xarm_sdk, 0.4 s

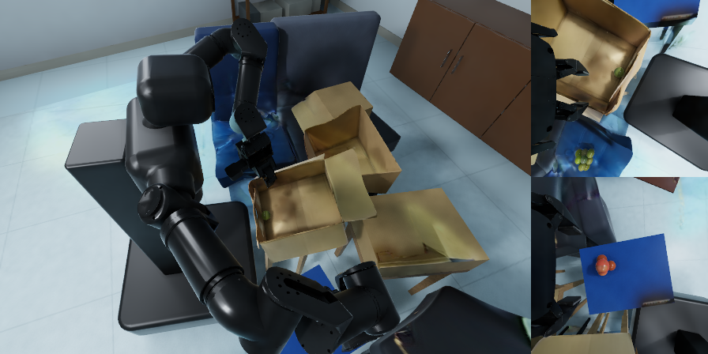R 352 -483 215, 0 0 -100, -3 100 0, 105. L 287 47 249, 14 -1 -99, -31 95 -5, 56. Camera 110 -566 1126, 17 57 -80, 96 -28 0
right.set_servo_cartesian([351.8, -483.4, 215.3, 179.9, -0.2, -178.6])
right.set_gripper_position(850)
left.set_servo_cartesian([287.0, 47.0, 249.2, -177.0, 7.7, -161.7])
left.set_gripper_position(458)

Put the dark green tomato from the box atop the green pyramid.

right.set_servo_cartesian([352.0, -483.4, 215.3, 179.9, -0.2, -178.5])
left.set_servo_cartesian([287.3, -32.9, 186.2, -180.0, 1.2, -185.2])
left.set_gripper_position(462)
